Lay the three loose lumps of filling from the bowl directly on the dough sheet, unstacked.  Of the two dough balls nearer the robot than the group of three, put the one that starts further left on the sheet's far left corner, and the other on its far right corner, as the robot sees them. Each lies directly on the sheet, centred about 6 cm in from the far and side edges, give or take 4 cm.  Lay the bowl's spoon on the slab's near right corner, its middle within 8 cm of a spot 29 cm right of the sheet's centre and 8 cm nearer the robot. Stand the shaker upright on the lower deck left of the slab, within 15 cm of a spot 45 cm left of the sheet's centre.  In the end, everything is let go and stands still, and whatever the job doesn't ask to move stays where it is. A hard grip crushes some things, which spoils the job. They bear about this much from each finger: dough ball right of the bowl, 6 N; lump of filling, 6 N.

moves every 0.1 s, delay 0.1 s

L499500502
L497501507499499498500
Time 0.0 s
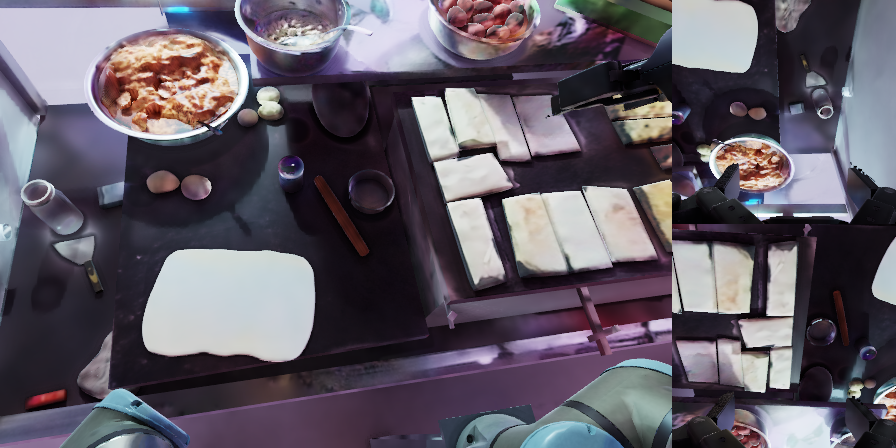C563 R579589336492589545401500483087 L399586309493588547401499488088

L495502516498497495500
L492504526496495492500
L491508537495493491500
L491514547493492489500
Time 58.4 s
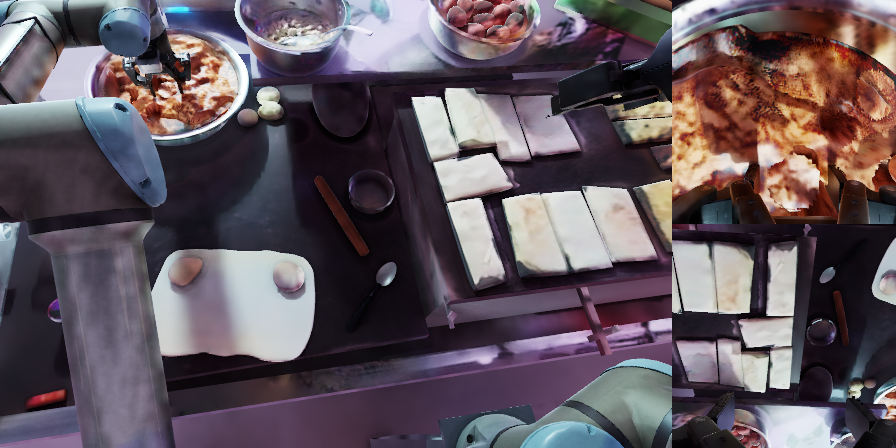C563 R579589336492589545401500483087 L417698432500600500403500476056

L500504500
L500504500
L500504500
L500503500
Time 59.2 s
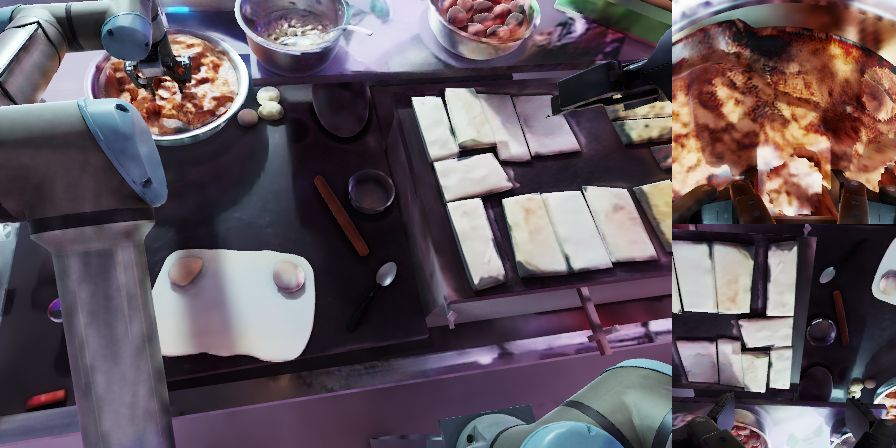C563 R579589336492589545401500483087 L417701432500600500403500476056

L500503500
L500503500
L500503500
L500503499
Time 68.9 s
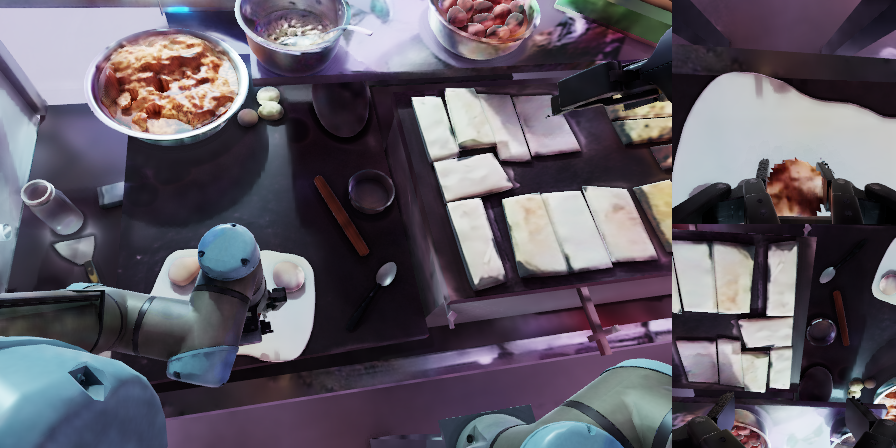C563 R579589336492589545401500483087 L476709304500600500402500480042

L500518499
L500518498
L500517498
L500513499
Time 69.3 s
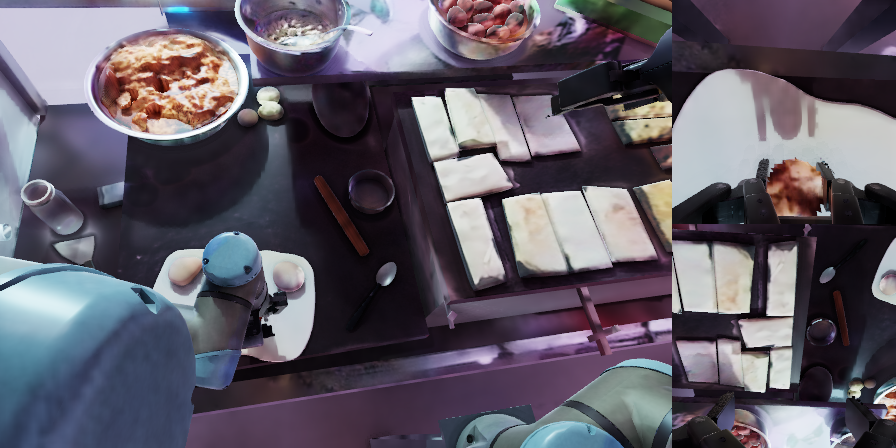C563 R579589336492589545401500483087 L476716304500600500402500480042

L500509499
L500507499
L500505499500501500517
L500503499499501500517
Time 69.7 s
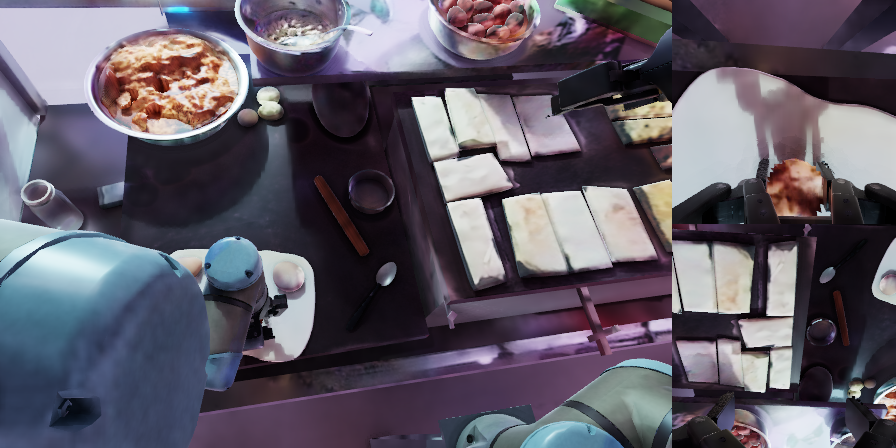C563 R579589336492589545401500483087 L476718304500600500402500480042

L500501499499501500517
L500501500499500500505
hold
hold
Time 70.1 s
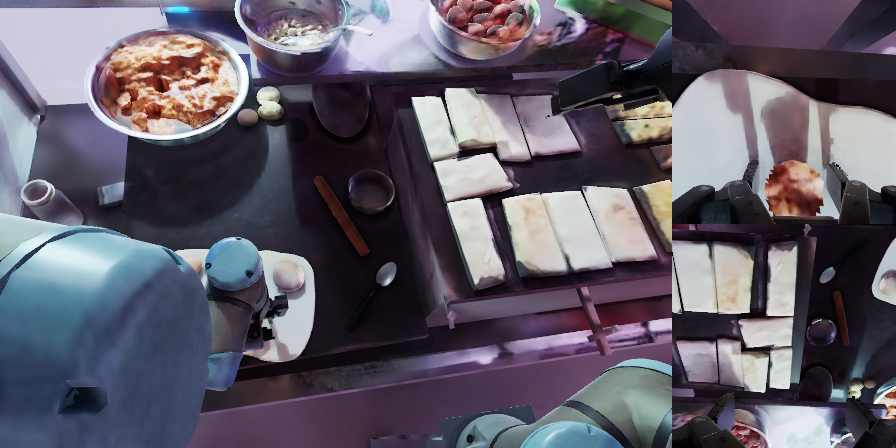C563 R579589336492589545401500483087 L476718304500600500402500480058

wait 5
L500494500500500500530
L500488500500500500530
L500482501501500500529
L500482501501500500517
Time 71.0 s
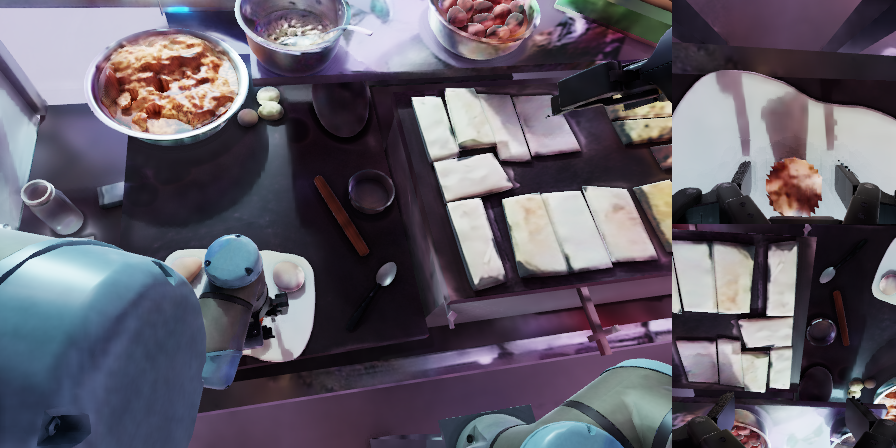C563 R579589336492589545401500483087 L476716304500600499402499480077

L500482500501500500505
L500489499
L500489500
L500488499
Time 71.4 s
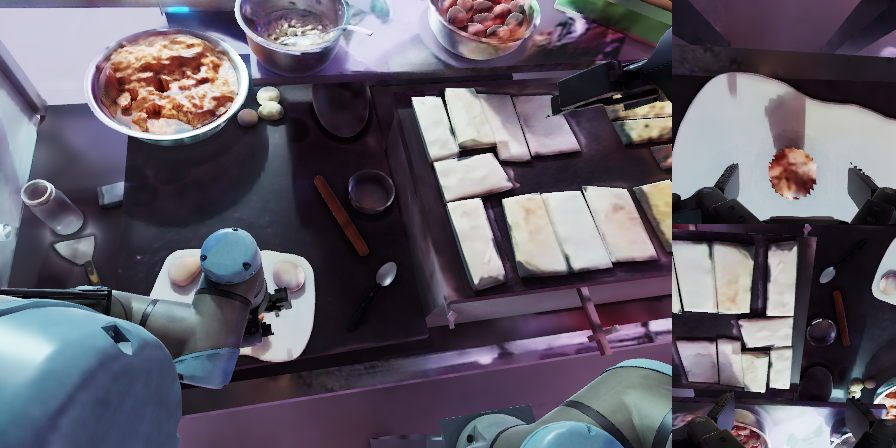C563 R579589336492589545401500483087 L476711304500600500402500480088

L500482500
L500482501
L500482501
L500488500
